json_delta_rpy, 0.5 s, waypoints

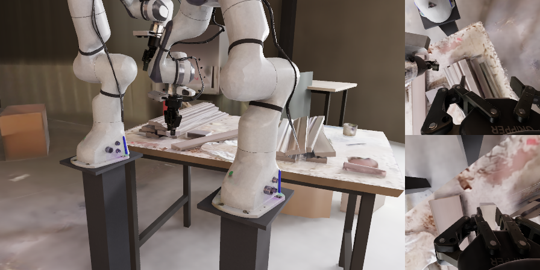R 263 207 56, -10 5 -99, 46 89 -1, 29. L 363 409 304, -28 9 -95, 31 95 0, 88. Camera -807 -624 425, 82 51 -27, 53 -85 1

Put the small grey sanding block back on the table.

{"right": {"position": {"x": -10.1, "y": 14.9, "z": -19.3}, "rotation": {"roll": 0.2, "pitch": -0.7, "yaw": -1.5}, "grip": 0.00}}
